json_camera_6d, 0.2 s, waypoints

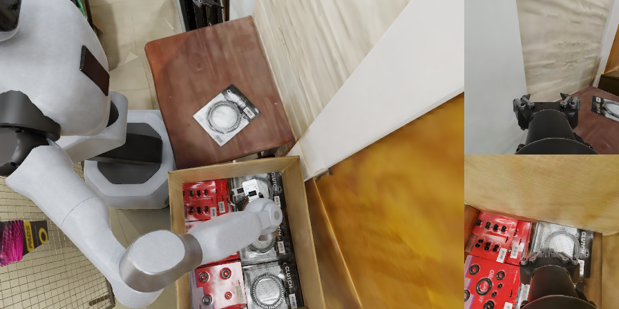R 51 151 1103, -8 -5 100, 94 -32 6, 11. L -19 -491 951, 92 29 24, -24 95 -22, 90. Camera 976, 0 -22 -98
{"right": {"position": [0.051, 0.151, 1.103], "rotation": [-0.317, -0.946, -0.071, 0.945, -0.322, 0.061], "gripper": 0.011}, "left": {"position": [-0.019, -0.491, 0.951], "rotation": [0.292, -0.141, -0.946, -0.244, 0.945, -0.216], "gripper": 0.090}}

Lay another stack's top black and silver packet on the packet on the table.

{"right": {"position": [0.051, 0.151, 1.103], "rotation": [-0.317, -0.946, -0.071, 0.945, -0.321, 0.061], "gripper": 0.000}, "left": {"position": [-0.019, -0.491, 0.951], "rotation": [0.292, -0.141, -0.946, -0.244, 0.945, -0.216], "gripper": 0.090}}
